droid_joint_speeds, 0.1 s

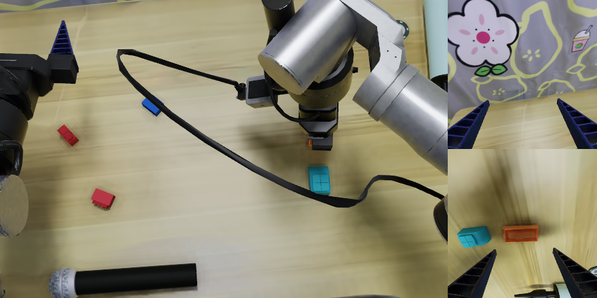R joints -59 -31 47 -70 -48 96 -127, 421 -195 60, -2 -13 -99, 98 -18 0, 87. L joints -10 9 6 -114 18 43 98, 539 223 225, 95 -14 -28, -15 -99 1, 103. Camera 153 -8 892, 27 -3 -96, -11 -99 0

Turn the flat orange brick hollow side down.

[-0.28, 0.55, 0.38, 0.89, 0.28, 0.00, -0.01, 0.23, 0.00, 0.00, 0.00, 0.00, 0.00, 0.00, 0.00, 0.00]
